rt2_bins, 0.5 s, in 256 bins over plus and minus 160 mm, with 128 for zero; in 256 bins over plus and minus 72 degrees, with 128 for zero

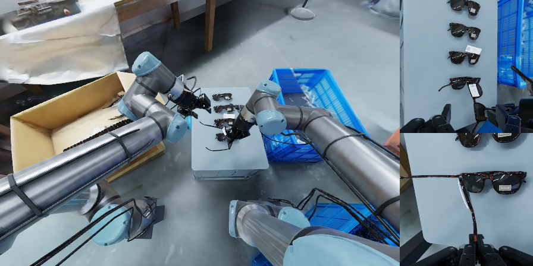R 352 -146 491, -23 26 -94, -3 -96 -26, 5. L 428 -3 616, 2 -57 -82, 2 -82 57, 68. Camera 72 6 1129, 45 1 -89, 1 -100 0

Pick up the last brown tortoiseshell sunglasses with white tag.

0 161 125 143 146 91 196 255 128 128 128 128 128 128 56
